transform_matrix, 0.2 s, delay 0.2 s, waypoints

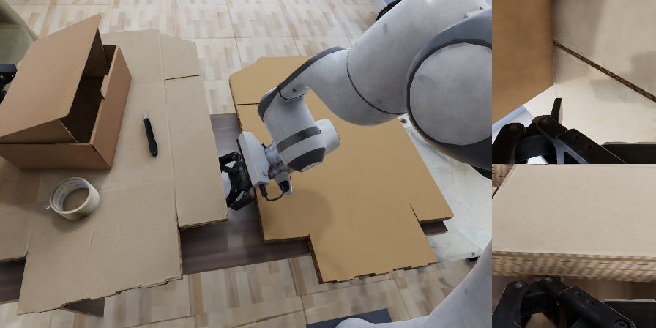R 418 -27 37, -8 84 -54, 100 10 1, 88. L 801 468 78, 48 -68 -56, 3 65 -76, 88. Camera 78 5 718, 51 -17 -84, -17 -98 10
right matrix: -0.063 0.995 -0.075 0.418 0.538 0.098 0.837 -0.027 0.841 0.012 -0.542 0.037; gripper: 0.088
left matrix: -0.878 0.025 0.478 0.801 -0.351 0.645 -0.679 0.468 -0.325 -0.764 -0.558 0.078; gripper: 0.088

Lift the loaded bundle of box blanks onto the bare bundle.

right matrix: -0.032 0.998 -0.059 0.418 0.574 0.066 0.816 -0.080 0.818 -0.008 -0.575 0.056
left matrix: -0.907 -0.018 0.420 0.782 -0.347 0.594 -0.726 0.384 -0.237 -0.804 -0.545 0.118
